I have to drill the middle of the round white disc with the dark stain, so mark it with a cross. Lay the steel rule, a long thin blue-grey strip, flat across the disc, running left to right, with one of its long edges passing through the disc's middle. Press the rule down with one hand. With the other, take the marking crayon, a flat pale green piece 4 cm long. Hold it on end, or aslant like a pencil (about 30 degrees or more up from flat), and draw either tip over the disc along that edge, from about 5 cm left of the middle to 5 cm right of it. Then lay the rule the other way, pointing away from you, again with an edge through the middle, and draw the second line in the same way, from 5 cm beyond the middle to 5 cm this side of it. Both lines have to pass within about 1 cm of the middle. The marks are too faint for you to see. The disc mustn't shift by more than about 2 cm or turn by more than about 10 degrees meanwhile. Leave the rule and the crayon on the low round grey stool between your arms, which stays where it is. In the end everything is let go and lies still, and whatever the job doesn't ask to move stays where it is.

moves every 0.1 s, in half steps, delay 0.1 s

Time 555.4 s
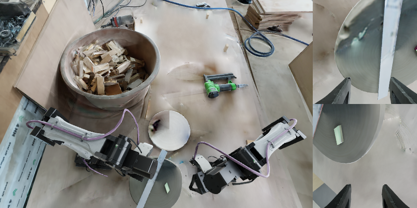C562 R545686259455587478582550527035 L491684272521597492588478458042

L500504498493500484500
L494500500493502484500
L494494500493502484500
L498496498493502486500
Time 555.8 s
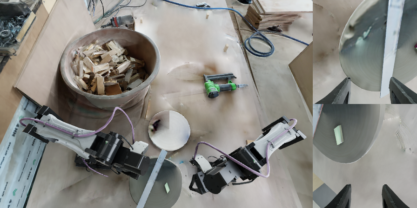C562 R545686259455587478582550527035 L489683273528595490586470459042

L500502498495502488500
L500502498495502488500
L502502496495502490500
L506502496496502492500
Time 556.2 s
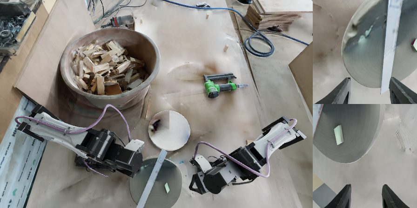C562 R545686259455587478582550527035 L486682274534593488584464459042

L510504493
L514506493
L513508491
L513508491
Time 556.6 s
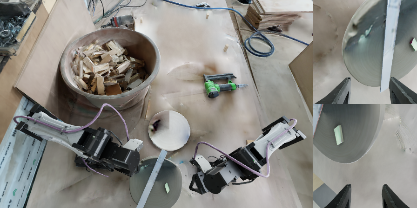C562 R545686259455587478582550527035 L486682274536592487583462460042

L511508491
L512506493
L508506496
L506504498
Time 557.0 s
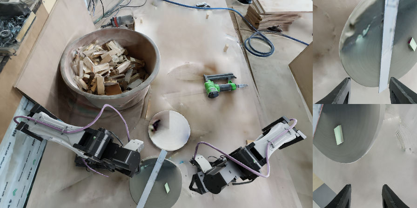C562 R545686259455587478582550527035 L487682273537592486583461460042

hold
hold
hold
hold
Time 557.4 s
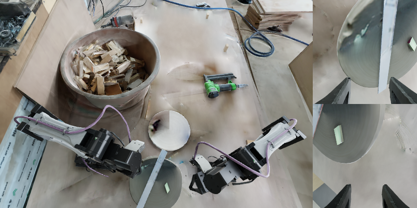C562 R545686259455587478582550527035 L487683273536592485583461460042

hold
hold
hold
hold
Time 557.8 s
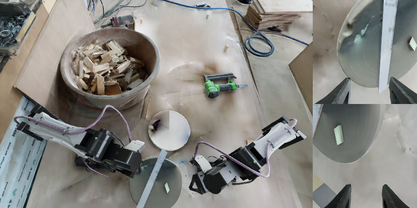C562 R545686259455587478582550527035 L487683273536592485582461459042

hold
hold
hold
hold
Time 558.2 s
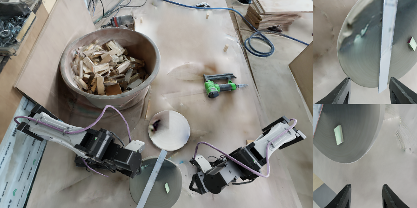C562 R545686259455587478582550527035 L487683273536592485582461459042

hold
hold
hold
hold
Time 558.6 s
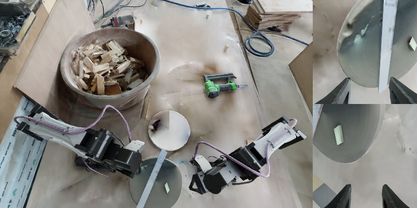C562 R545686259455587478582550527035 L487683273536592485582461459042

done
